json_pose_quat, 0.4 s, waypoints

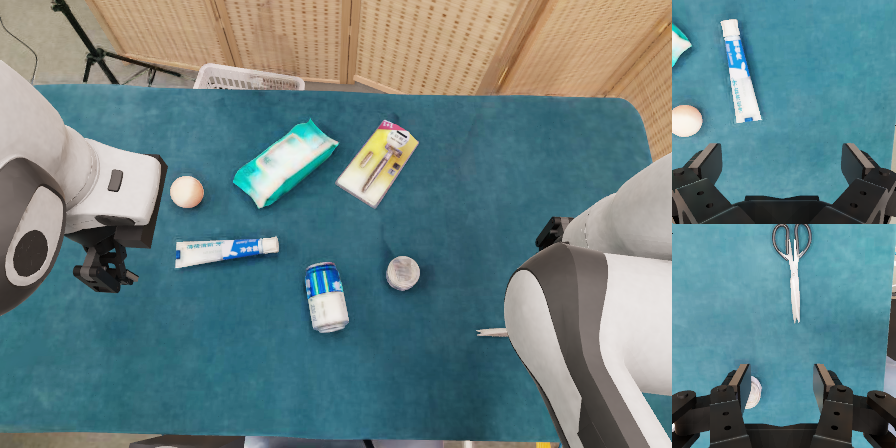R 332 -272 270, 1 -1 -100, -100 -4 -1, 45. L 334 254 299, 0 -1 -100, -100 -3 0, 85. Camera 173 -10 854, 36 2 -93, 9 -100 1
{"right": {"position": [0.332, -0.272, 0.270], "rotation": [0.000, -0.719, 0.695, -0.006], "gripper": 0.045}, "left": {"position": [0.334, 0.254, 0.299], "rotation": [0.003, 0.719, -0.695, 0.005], "gripper": 0.085}}

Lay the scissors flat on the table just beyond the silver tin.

{"right": {"position": [0.320, -0.349, 0.121], "rotation": [0.002, -0.735, 0.678, -0.001], "gripper": 0.026}}
